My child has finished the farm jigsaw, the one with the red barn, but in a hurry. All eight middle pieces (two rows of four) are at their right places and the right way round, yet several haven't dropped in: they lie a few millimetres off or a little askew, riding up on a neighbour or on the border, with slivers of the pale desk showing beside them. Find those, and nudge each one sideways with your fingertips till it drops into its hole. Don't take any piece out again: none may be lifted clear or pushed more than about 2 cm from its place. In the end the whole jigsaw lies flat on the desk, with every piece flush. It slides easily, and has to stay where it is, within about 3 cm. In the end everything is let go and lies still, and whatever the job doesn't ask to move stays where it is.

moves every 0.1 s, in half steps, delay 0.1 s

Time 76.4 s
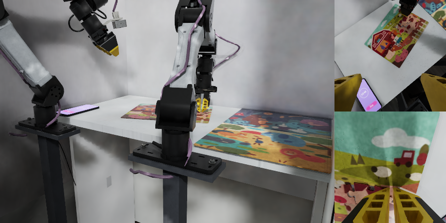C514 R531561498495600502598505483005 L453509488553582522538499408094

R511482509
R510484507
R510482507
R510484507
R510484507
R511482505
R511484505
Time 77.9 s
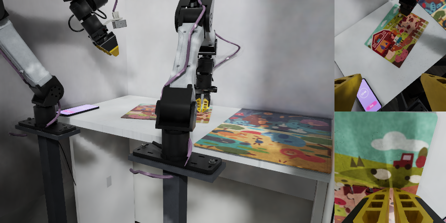C514 R531562498495600503598505483005 L453509488553582522538499408094

R518476499503502493500
R516490498500500496500
R513500495497500497500
R511508494
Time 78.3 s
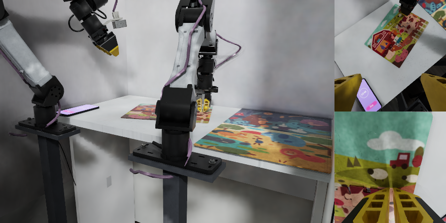C514 R532562498496600503598504483005 L453509488553582522538499408094

R509514495495500498500
R508520492492500499500
R507522490492500499500
R508512492495500498500
R509502495497500497500
R509502495
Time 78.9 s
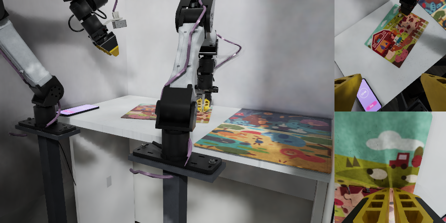C514 R532562498496600502598504483005 L453509488553582522538499408094

R509502495
R509502495
R509502495
R509502495
R509502495
R508502497
R508502497
R508502497
R510502498
R510502498
R508502497
R508502497
R505508498499500497505
R503514499499500497505
R501514498497500497509
R499512497497500497507
R499514497498500495510
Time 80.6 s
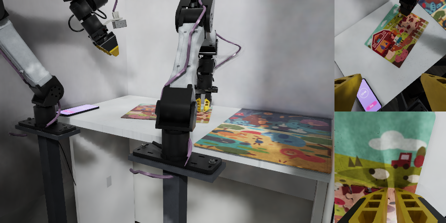C514 R531562498495600502598505483011 L453509488553582522538499408094

R499514497498502495506
R502514496498502495500
R504514495498502495500
R504484495498502495500
